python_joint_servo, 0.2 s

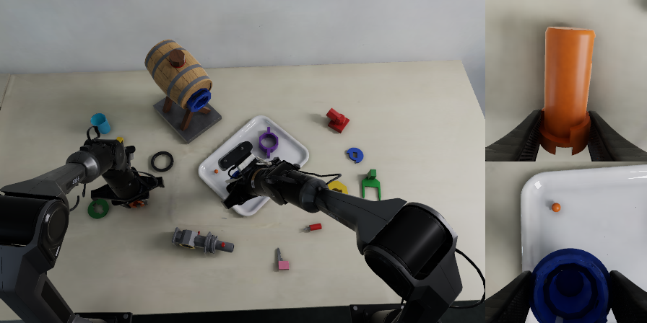R joints 41 112 -62 0 17 1, 334 -9 68, 38 33 -86, 65 -76 0, 62. L joints -6 113 -60 -4 48 -15, 308 255 24, -7 -2 -100, 19 -98 1, 38. Camera 2 -4 857, 44 -1 -90, -3 -100 0
right.servo_j([0.724, 1.948, -1.090, 0.007, 0.301, 0.017])
right.gripper.move(0.062)
left.servo_j([-0.105, 1.980, -1.048, -0.077, 0.830, -0.257])
left.gripper.move(0.038)

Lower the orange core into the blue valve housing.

right.servo_j([0.722, 1.925, -1.112, 0.010, 0.352, 0.011])
right.gripper.move(0.049)
left.servo_j([-0.107, 1.943, -1.067, -0.076, 0.884, -0.270])
left.gripper.move(0.025)
